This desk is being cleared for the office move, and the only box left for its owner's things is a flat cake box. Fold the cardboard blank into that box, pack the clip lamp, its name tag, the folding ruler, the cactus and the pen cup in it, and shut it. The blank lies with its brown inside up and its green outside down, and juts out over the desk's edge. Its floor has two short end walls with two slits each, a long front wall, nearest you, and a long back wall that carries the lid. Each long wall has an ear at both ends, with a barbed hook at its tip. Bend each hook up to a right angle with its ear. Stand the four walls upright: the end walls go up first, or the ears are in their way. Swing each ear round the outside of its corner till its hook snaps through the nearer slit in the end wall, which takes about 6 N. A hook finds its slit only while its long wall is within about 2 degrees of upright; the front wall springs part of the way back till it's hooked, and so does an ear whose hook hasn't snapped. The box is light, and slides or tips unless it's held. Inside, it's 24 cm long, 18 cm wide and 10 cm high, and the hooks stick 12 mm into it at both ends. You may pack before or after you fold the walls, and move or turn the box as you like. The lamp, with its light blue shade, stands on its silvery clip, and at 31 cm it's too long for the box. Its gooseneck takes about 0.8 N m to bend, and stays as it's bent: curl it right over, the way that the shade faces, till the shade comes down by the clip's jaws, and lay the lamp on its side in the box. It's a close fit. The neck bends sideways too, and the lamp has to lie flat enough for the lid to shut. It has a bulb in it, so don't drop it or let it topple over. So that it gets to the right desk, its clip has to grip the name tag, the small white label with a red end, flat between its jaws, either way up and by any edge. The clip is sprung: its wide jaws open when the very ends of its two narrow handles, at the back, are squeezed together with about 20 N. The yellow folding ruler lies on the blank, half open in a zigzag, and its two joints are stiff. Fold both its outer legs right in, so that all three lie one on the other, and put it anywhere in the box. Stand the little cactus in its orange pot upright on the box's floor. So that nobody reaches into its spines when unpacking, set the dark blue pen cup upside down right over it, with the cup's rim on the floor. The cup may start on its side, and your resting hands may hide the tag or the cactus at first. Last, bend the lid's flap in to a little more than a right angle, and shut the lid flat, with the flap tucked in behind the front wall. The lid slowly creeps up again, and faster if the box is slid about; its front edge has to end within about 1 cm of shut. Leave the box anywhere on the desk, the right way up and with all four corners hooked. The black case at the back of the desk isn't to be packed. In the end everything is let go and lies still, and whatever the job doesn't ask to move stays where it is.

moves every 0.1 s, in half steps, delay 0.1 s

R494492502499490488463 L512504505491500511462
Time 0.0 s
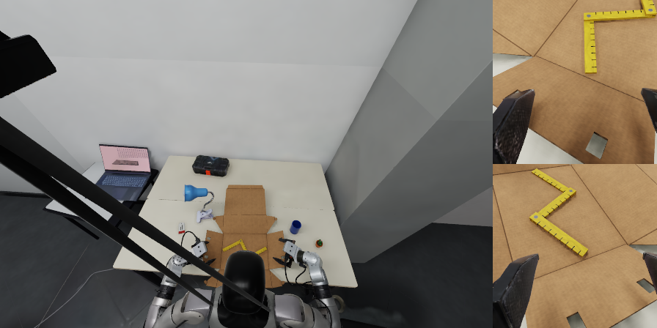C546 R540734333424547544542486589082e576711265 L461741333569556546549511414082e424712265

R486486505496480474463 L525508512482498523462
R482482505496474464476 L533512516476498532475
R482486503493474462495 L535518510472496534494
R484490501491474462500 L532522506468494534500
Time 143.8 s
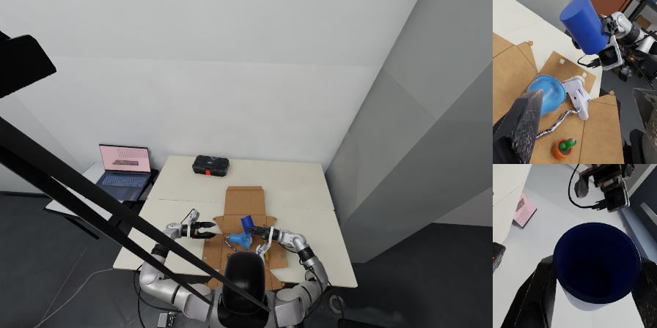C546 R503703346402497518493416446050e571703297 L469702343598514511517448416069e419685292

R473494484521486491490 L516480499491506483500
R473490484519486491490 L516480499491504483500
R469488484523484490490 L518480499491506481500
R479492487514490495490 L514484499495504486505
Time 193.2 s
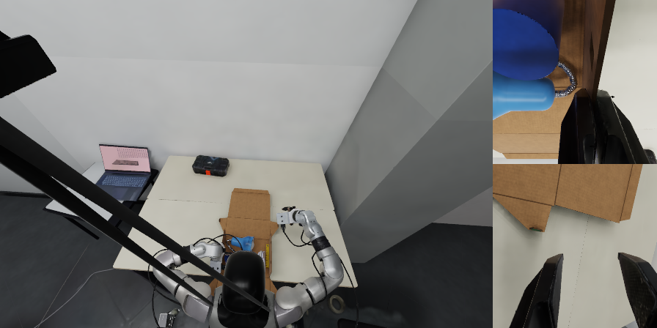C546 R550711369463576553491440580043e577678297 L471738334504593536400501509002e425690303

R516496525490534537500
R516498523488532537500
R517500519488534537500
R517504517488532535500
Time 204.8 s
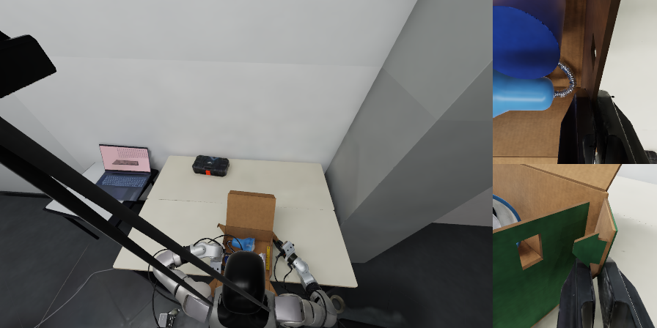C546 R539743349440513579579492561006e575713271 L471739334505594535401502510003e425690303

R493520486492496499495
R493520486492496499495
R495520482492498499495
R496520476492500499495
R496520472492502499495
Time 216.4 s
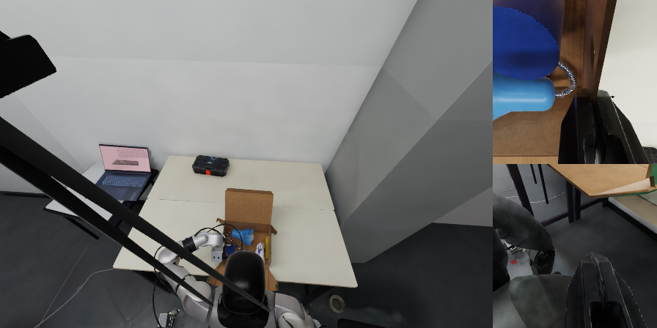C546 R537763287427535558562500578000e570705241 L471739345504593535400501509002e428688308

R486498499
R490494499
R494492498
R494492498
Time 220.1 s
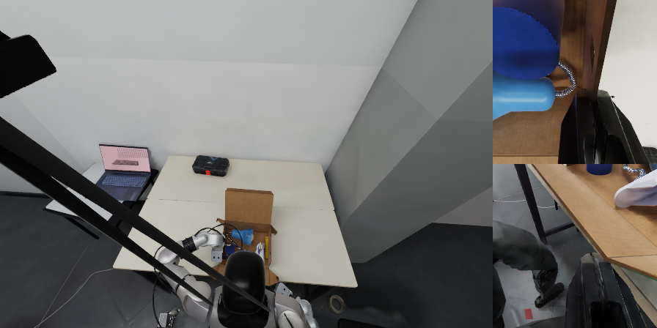C546 R526749298421536550553500585000e563707235 L471739345504593535400501509002e428688308

R502438560502484504500
R502450556502492504500
R501462550
R500476532
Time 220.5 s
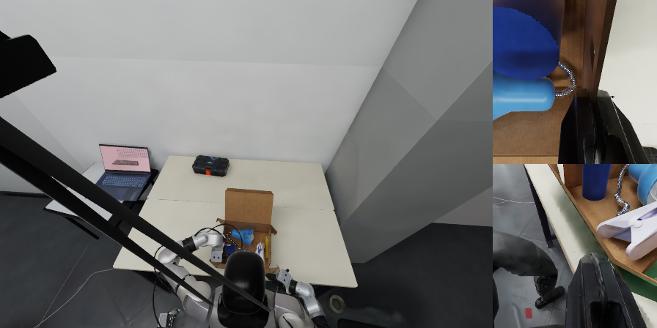C546 R526740308416535542545501589000e570707243 L471739345504593535400501509002e428688308

R502482530
R502484530
R502484532
R504488528
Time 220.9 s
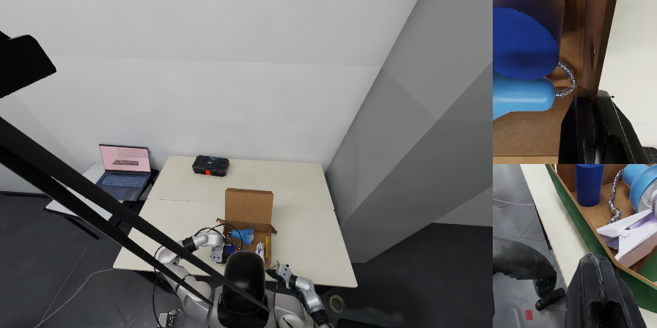C546 R526738311416535541545502589000e572707246 L471739345504593535400501509002e428688308

R504490528
R504490526
R504490526
R504490524
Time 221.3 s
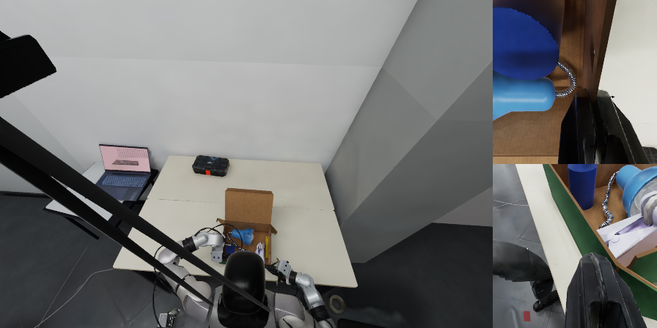C546 R526738314416535541545502589000e573708249 L471739345504593535400501509002e428688308

R503490520
R501492512
R501492510
R501492510
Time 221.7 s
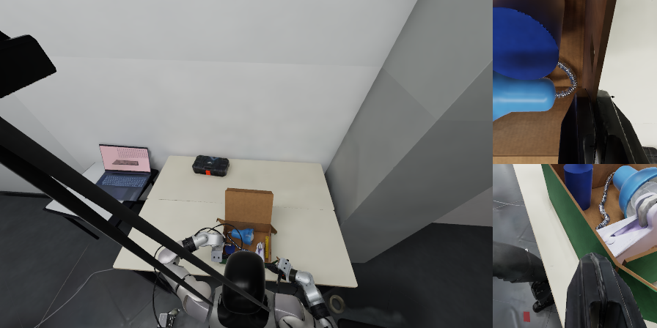C546 R527737316416535541545502589000e573709250 L471739345504593535400501509002e428688308

R501492510
R501492510
R501492508
R502496506
R500496504
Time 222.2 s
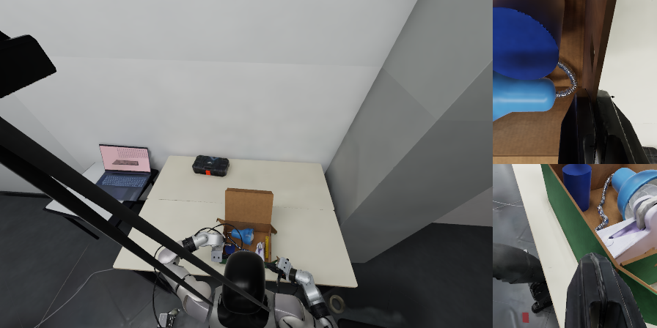C546 R527737316416534542545502589000e573709250 L471739345504593535400501509002e428688308

R500496504
R500498502
hold
R498490472
R494480444
R492476434
R475476458501486488540
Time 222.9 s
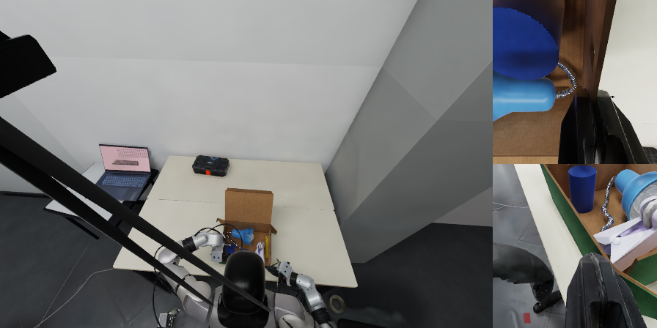C546 R526734310416534543546502589000e574705247 L471739345504593535400501509002e428688308

R462478477498476478540
R453486487490472469540
R452490495486474467519
R454494497484476469506
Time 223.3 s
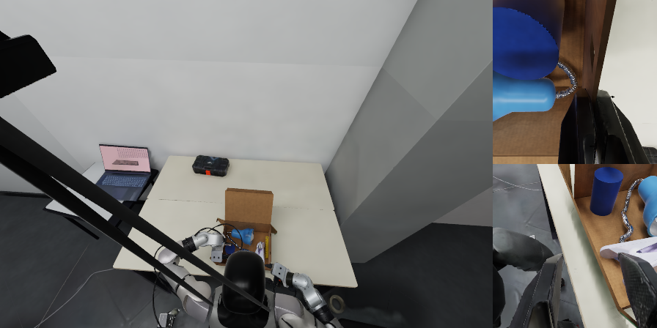C546 R520729309417547531532494595049e578700253 L471739345504593535400501509002e428688308

R461502491482480473500e529472604
R471508486481486479500e518472591
R485512485481492487500
R487512489483494489500
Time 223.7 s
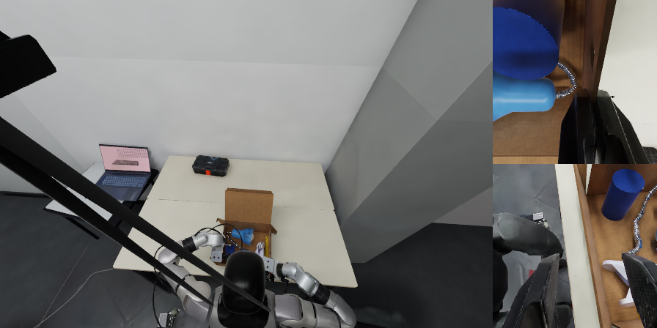C546 R514727310422559520521494598049e582696268 L471739345504593535400501509002e428688308

R489510491487494489500
R488508495489492487500
R487510489487492487500
R487508489489490487500e492490555
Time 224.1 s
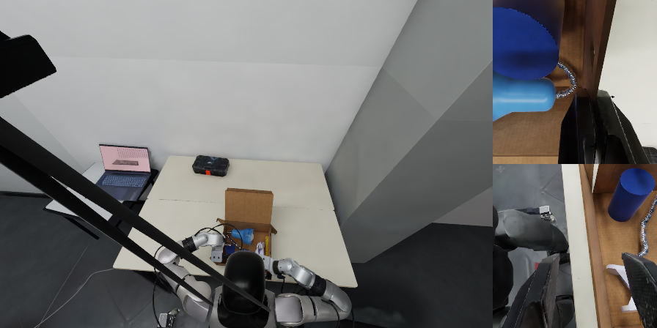C546 R511726310424564515516496599049e582696277 L471739345504593535400501509002e428688308

R489510491489490487500e489488551
R497510492489496491500
R502512496492500495500
R506510500494502496500
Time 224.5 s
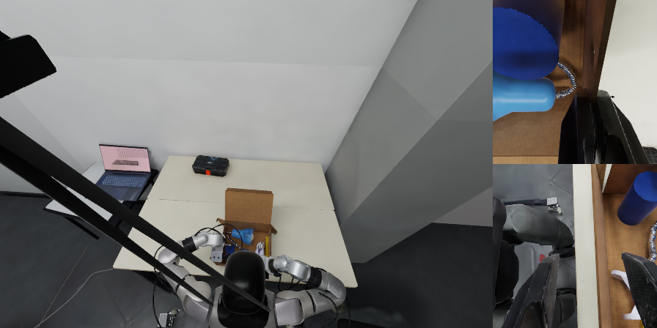C546 R509726309427568508510499599049e581694285 L471739345504593535400501509002e428688308

R504506504
R504504504
R504504504
R502502504
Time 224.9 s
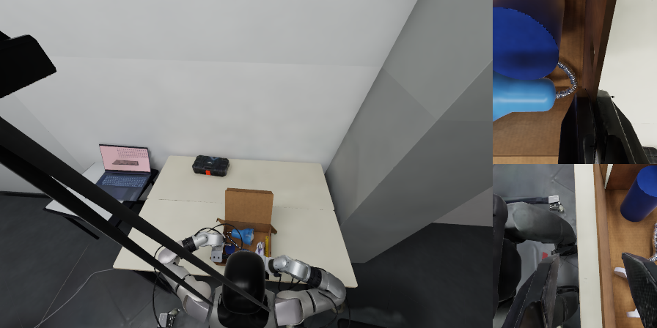C546 R509727309428569508511500599049e581694285 L471739345504593535400501509002e428688308

hold
hold
hold
hold
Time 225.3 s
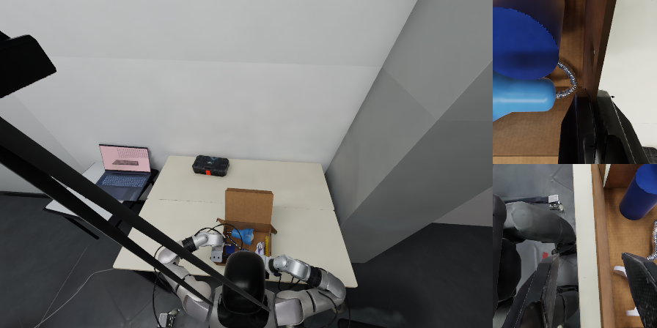C546 R509727309428569508511500599049e580695285 L471739345504593535400501509002e428688308

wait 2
R501520508
R501540514
R501552520
R503552520
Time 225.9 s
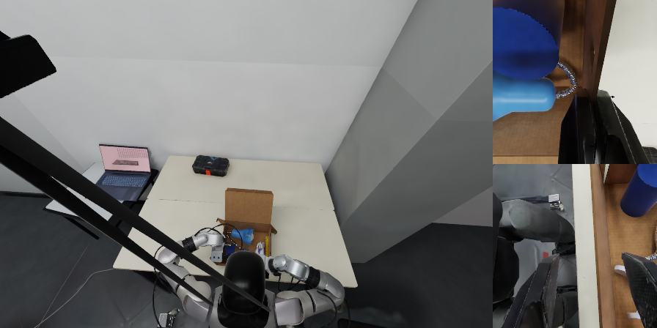C546 R509731310428569507511501599049e580697285 L471739345504593535400501509002e428688308

R503536516
R501524514502498500460
R499518514502498500460
R499510516502498502464
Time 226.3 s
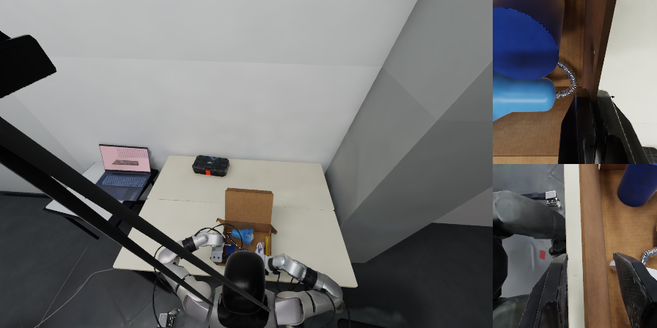C546 R510738314428569507511501599016e579700284 L471739345504593535400501509002e428688308

R501502518502498500484
R503502512498498500494
R502504500492496499500
R502504502492498501500e499492510
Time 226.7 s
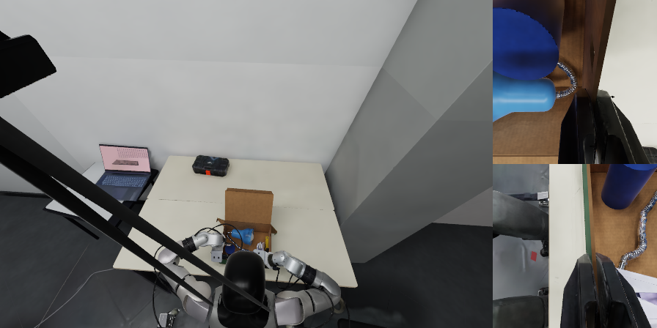C546 R510738319428568510511497599003e578700286 L471739345504593535400501509002e428688308

R502504504494498498500
R502504500494500500498
R502502502
R503502508
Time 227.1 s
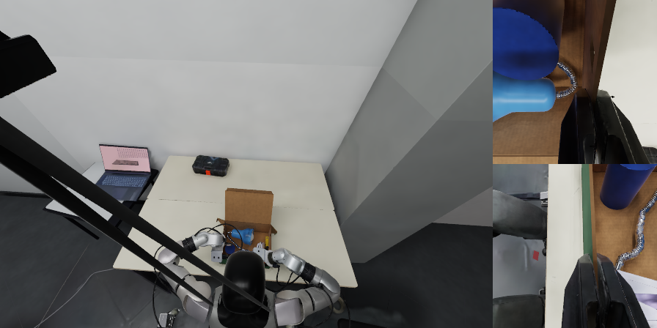C546 R510738320428569508510498599003e578699288 L471739345504593535400501509002e428688308

R502502506
R500502504
hold
hold
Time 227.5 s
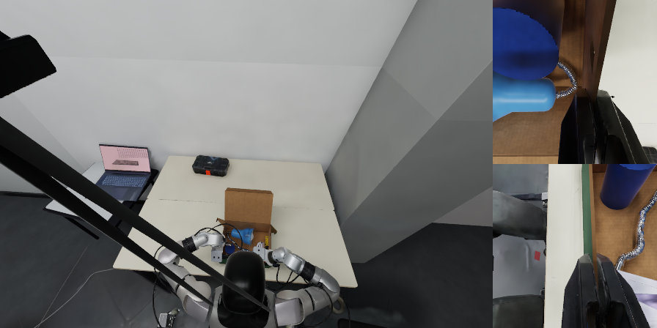C546 R510738320428569507510500600003e578699288 L471739345504593536400501509002e428688308

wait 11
L500500500500500500520
L500500500500500500520
L500500500500498500515
hold
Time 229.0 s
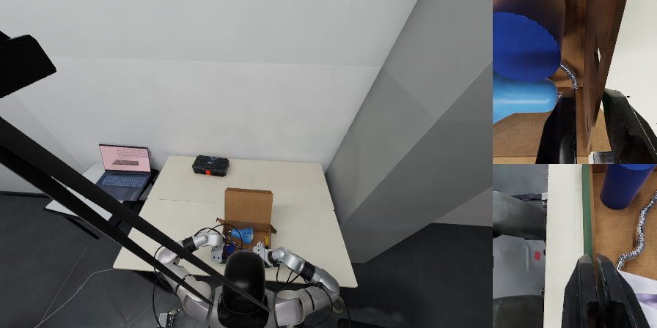C546 R510738320428569507510500600003e578700288 L471739345504593535400501510021e428688308

hold
hold
hold
L498474500
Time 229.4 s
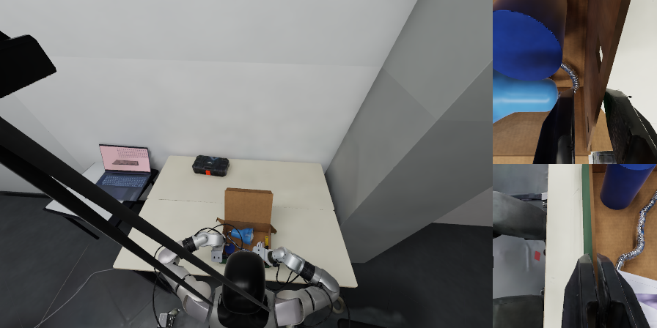C546 R510738320428569507510500600003e578700288 L471739345504593536400501509021e428687308

L500448500
L497442490494496500533
L495456480490490499533
L491478462482478497521
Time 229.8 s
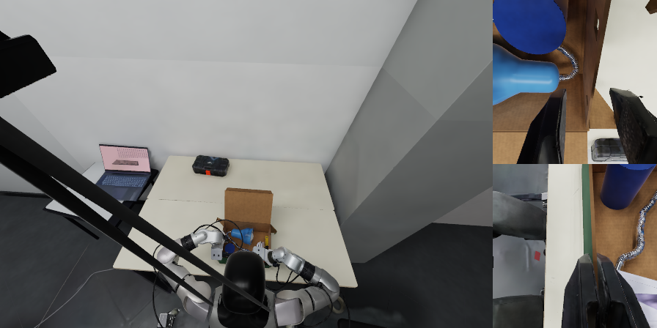C546 R510738320428569507510500600003e578700288 L471731345504594535400501507041e428684308

L489490455478470496500
L490498449474466494500e489476485
L488500447474464494500e489474483
L486506447474466496500
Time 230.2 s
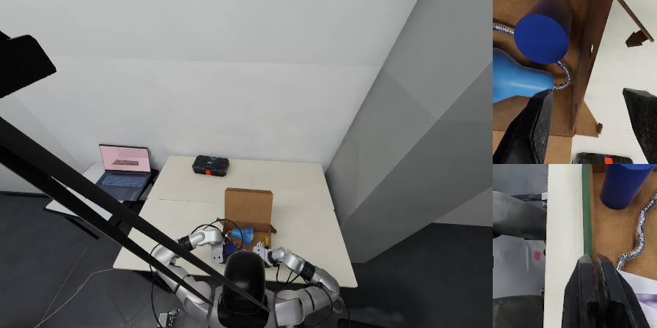C546 R510738320428569507510500600003e578700288 L470728338502597525401504491054e427681306

L489510451474472496500
L491506462480476497500
L492506474486484499500
L493506478488486499500e497482492
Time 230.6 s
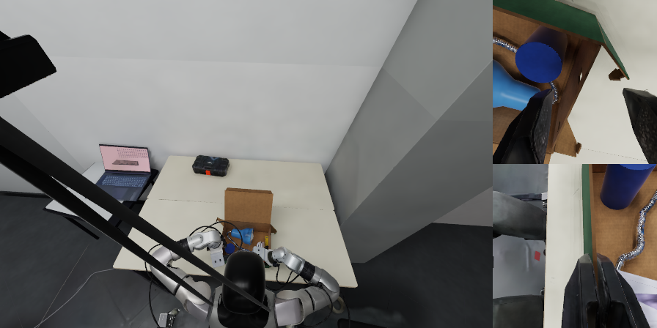C546 R510738320428569507510500600003e578700288 L469728331502599513403505475054e425679303

L491506481488488499500e497480490
L491508479488486499500
L492512474486486499500
L495506478488486499500
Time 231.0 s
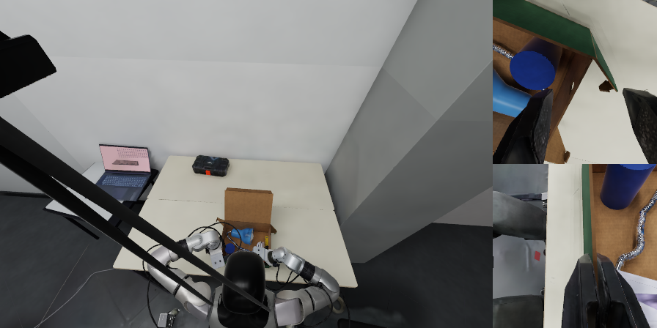C546 R510738320428569507510500600003e578700288 L468728327502600508405504468054e425676302

L495504480490488499500
L493504486492492501500
L493506492496496500500
L496506496
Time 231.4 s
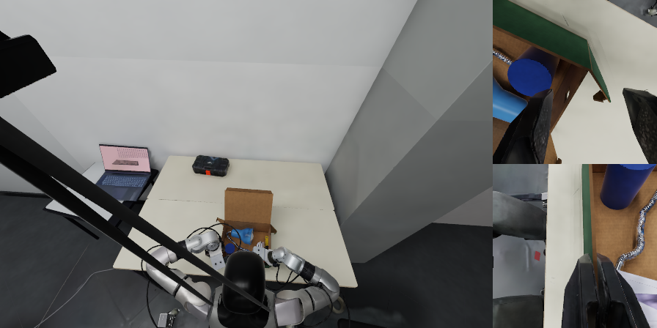C546 R510738320428569507510500600003e578700288 L468728325503600504407504464054e424676301

L496506496
L496506496
L496506496
L496504498
L496502500
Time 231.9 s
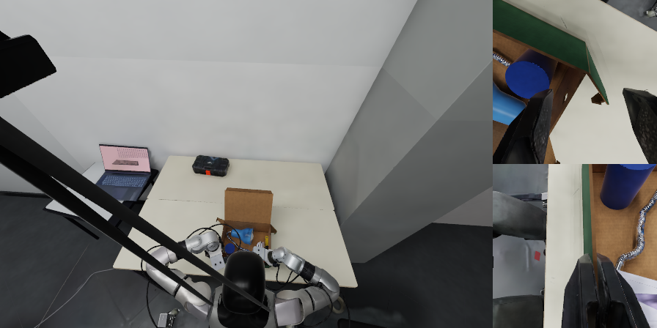C546 R510738320428569507510500600003e578700288 L467728324502600503407503463054e424676301

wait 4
L500518502
L500538502500504500500
L502548502
L502542504502506500500
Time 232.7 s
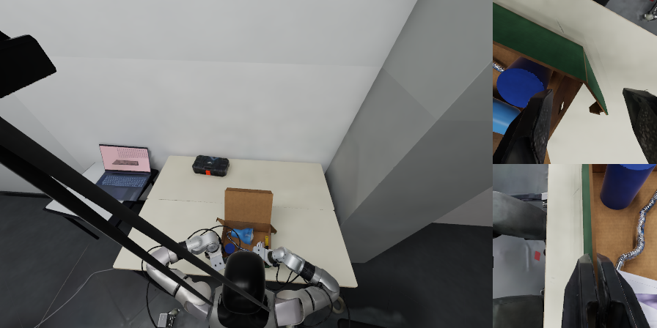C546 R510738320428569507510500600003e578700288 L467734324502600501407503463054e424678302

L502534504
L503520510502520500480
L505508514502536500480
L505500516500546500479
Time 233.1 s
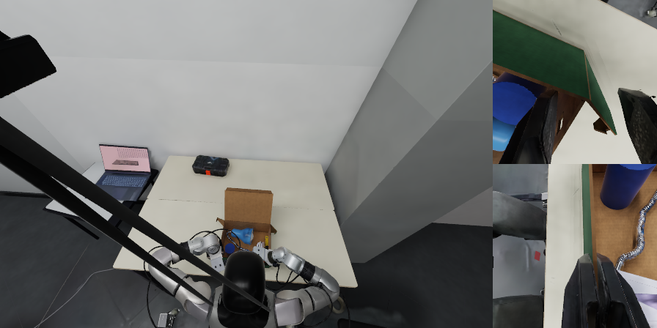C546 R510738320428569507510500600003e578700288 L467738325502600502405503469041e425680303

L505498516502546500490
L507498512502542500487
L507496512502538498491
L509496509502530498495
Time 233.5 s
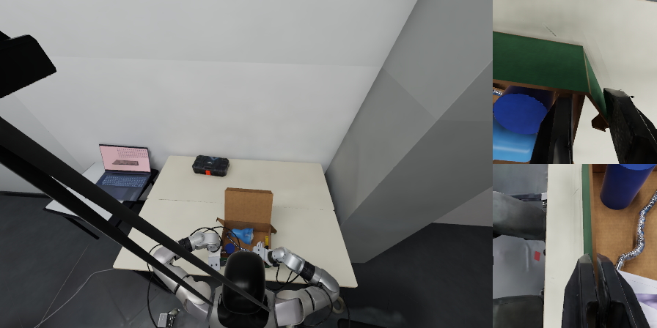C546 R510738320428569507510500600003e578700288 L467738327502600500400502496019e427680305

L511496509502526498500
L511496507502518498494
L512496505502512498494e509488507
L512494503502508496491e506488506
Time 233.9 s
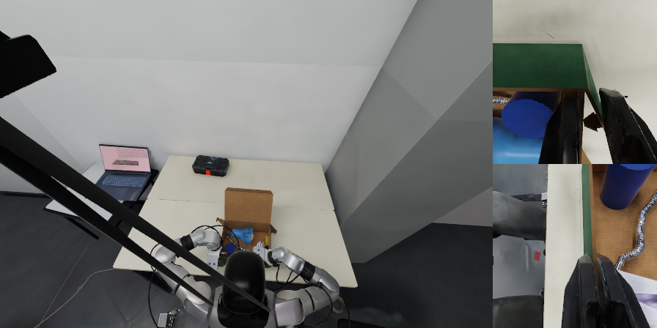C546 R510738320428569508510499600003e578700288 L467738328501600500400501508014e428680307

L514496503502506496494
L512498501
L512498501
L512498501
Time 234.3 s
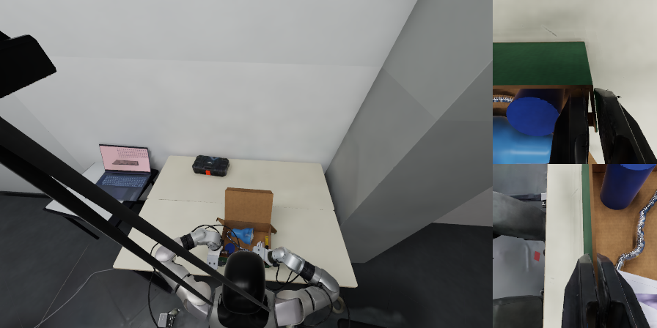C546 R510738320428569508510500599003e578700288 L468738328502600501400502509009e428679307

L512498501
L510498501
L512498501
L512498499
L512498501
L510498501
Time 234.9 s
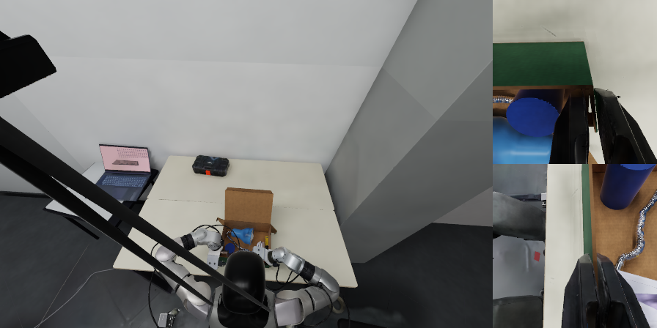C546 R510738320428568508510500599003e578700288 L468738328501600501400501509009e429679308

L508498501
L508498501
L506498502
L506496500
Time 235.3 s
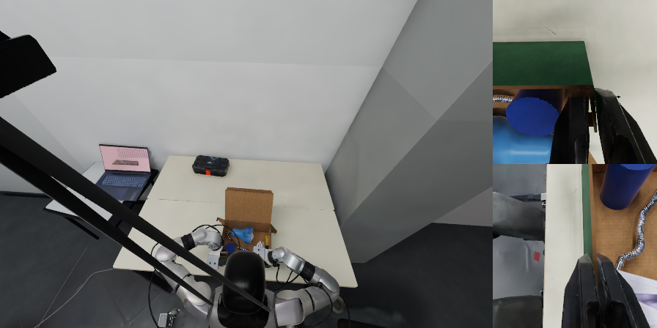C546 R510738321428568508510500599003e578700288 L468738329502600501400502509009e429679308

L504498500
L504498500
L504498500
L502498500
L502498500
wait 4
L502498500500500500491
L502498500500500500491
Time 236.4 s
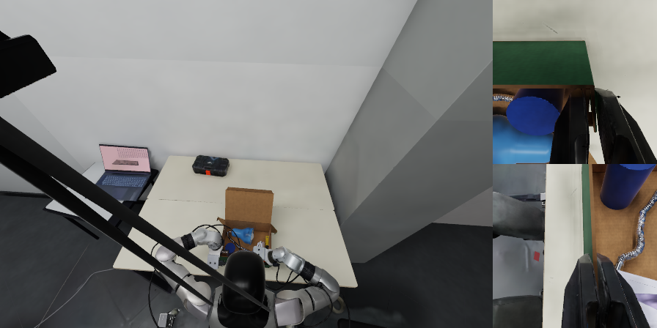C546 R510738321428569508511499599003e578700288 L469738329503600502400503509005e429679308

hold
hold
hold
hold
hold
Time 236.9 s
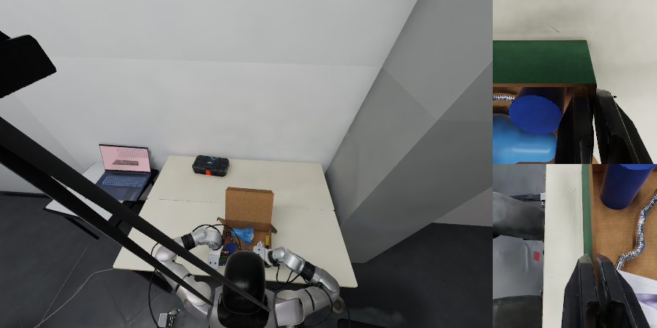C546 R510738321428569508511499599003e578700288 L469738329503600502400502509005e429679308

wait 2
R500500498500498500520
R500500498500498500520
R494494500502498502514 L496502500
R492490503504498502500 L492502503
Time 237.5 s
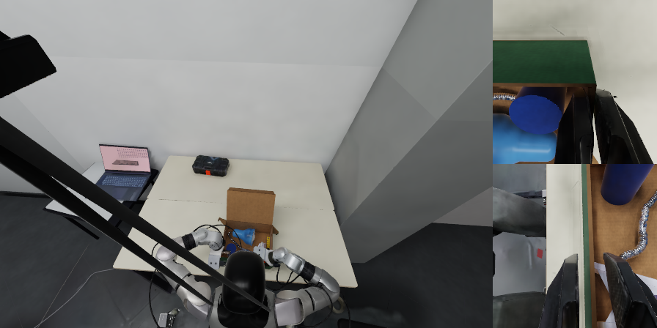C546 R511739320429570507512502599021e578700288 L470738328503600501401503510005e429679308

R494492502 L492502503
R496494502 L492502505
R498496504 L494502504
R498468504 L494502502
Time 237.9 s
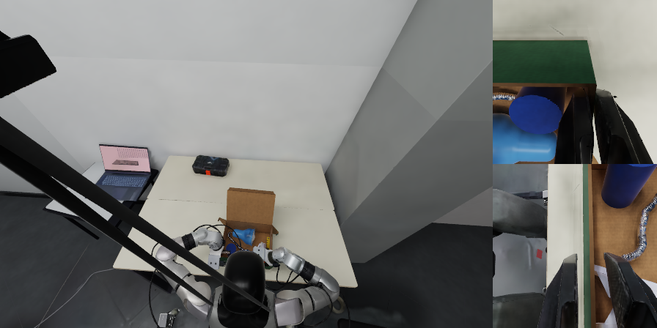C546 R511738320429570507511501599021e578699288 L470738328503600501401503511005e429679308

R498440502 L496502500
R527432508
R555440514
R555462514500496498533
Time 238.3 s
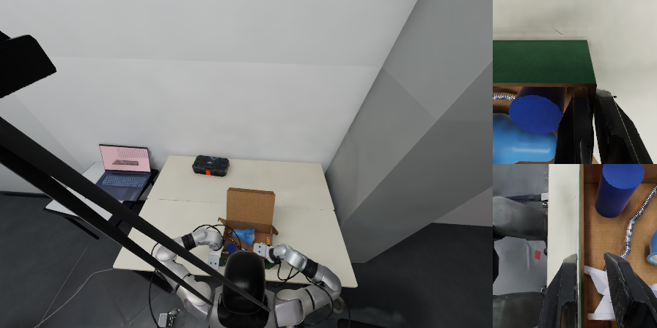C546 R513730321429570508511500599021e579695289 L470738328503600501401503511005e429679308

R537474514504488496533
R527488508509478487520
R533496510512472477500
R532504504512466473500
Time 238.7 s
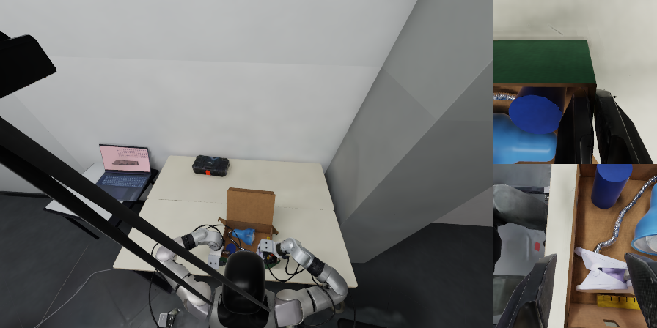C546 R519725323431572504502497600053e581689287 L470738328503600501401503511005e429679308

R534508504512466471500
R534510502512466471500
R534510500512466471500
R534510498512466471500
